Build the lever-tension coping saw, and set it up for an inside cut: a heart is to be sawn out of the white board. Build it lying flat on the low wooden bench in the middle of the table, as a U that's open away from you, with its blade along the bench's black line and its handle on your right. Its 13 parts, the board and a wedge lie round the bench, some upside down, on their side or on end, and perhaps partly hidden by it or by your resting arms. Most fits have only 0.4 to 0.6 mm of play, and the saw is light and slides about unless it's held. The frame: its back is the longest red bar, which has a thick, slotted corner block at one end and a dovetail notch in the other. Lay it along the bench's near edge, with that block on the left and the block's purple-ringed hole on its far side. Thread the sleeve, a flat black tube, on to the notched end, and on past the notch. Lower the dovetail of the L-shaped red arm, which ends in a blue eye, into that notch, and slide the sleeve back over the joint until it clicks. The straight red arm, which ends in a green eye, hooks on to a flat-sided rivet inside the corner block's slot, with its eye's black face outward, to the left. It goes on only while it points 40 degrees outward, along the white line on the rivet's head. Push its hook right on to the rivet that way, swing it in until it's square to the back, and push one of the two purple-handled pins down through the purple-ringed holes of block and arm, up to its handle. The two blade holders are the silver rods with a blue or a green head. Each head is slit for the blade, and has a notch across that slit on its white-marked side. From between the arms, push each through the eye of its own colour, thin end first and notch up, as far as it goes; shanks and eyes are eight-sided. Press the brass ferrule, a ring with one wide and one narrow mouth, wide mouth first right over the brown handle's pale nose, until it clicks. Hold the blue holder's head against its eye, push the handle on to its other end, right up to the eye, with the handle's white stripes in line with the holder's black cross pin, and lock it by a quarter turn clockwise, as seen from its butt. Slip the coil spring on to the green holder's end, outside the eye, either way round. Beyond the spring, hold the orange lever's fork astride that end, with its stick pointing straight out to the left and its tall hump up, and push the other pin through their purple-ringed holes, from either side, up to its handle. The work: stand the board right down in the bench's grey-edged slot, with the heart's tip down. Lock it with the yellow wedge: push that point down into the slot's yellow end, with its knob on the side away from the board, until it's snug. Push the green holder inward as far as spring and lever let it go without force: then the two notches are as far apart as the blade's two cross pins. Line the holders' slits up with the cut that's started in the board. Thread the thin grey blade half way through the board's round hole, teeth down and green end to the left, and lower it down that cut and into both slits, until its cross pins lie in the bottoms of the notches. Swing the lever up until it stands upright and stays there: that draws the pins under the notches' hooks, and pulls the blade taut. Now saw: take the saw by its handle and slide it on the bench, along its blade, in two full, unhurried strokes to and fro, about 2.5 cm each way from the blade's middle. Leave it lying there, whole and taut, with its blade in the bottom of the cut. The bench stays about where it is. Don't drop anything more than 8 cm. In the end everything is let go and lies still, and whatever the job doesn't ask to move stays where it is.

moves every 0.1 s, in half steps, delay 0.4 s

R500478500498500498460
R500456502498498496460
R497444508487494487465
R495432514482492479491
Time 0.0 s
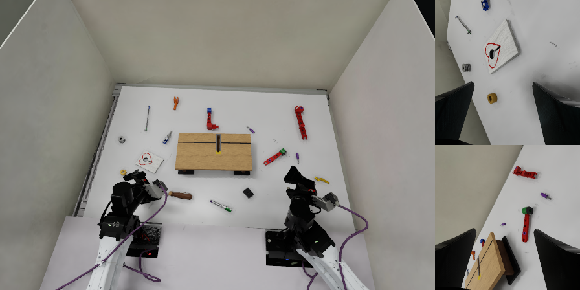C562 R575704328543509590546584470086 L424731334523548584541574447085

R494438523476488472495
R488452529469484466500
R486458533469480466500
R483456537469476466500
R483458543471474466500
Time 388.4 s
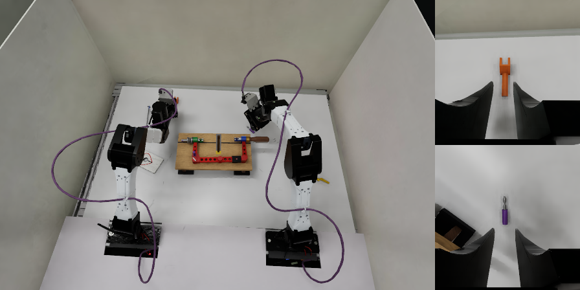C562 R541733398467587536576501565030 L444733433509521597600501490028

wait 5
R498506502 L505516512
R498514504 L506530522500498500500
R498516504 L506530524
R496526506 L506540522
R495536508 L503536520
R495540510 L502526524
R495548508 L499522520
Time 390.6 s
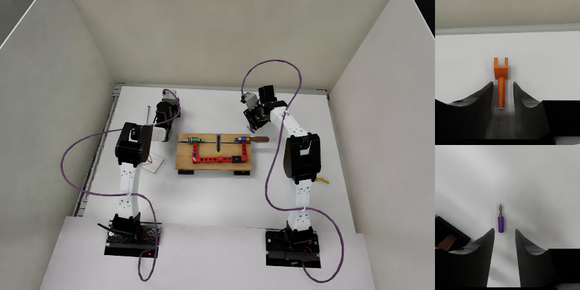C562 R541735402467586540576499565030 L446741439509521597600501490028

R497550490492500501470 L496500500500500500472
R497546488492500499470 L498500500500500500472
R497534490494500500481 L498502500498500500483
R496514496 L498502500498500500491
R498514494 L498502500498500500491
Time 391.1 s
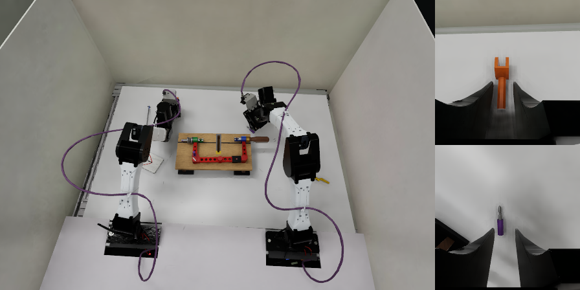C562 R541738402467586539576499565020 L445741439508521597600501491017

R497514490 L498502500498500500491
R497508490
R496494498
R498494498
R498494498 L500504498
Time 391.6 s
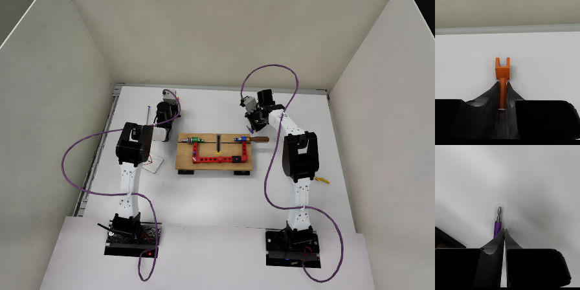C562 R541743401467587537576501565000 L445741439508521597600501491010

R498494498 L500504498
R496494498
R498494498
R498494498
R498494498
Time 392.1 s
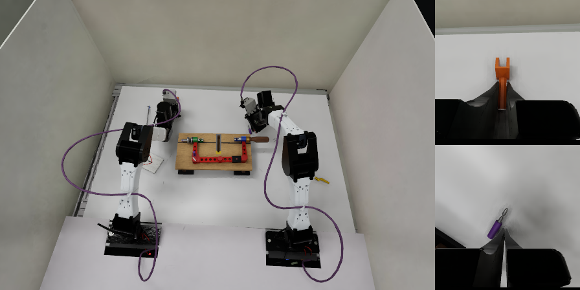C562 R541743401467587537576501565000 L445741439508521597600501491010

R498494498
R498494498
R498496498
R498496498
R500488500
R502482502
R504474504
R507466508
R511466513502530498527
R515468517500558496527
R513472515500570494523
R511470511501572490500
R511468511503568490500
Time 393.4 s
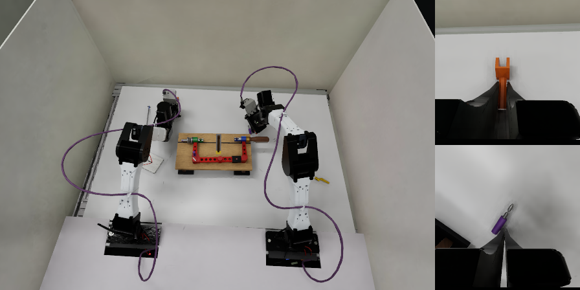C562 R541742398466588533576505564003 L445741439508521597600501491010

R513466509503566490500
R499462514508552493500
R481458515510536495500
R475456520512520497500
R470456522514510501500
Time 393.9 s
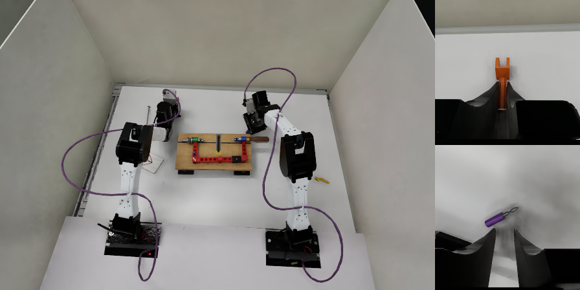C562 R541743397481591536593505536026 L445741439508521597600501491010

R466458523514506503500
R464462523514502505500
R468464522514500505500
R490468523514502501500
R508472522512504499500
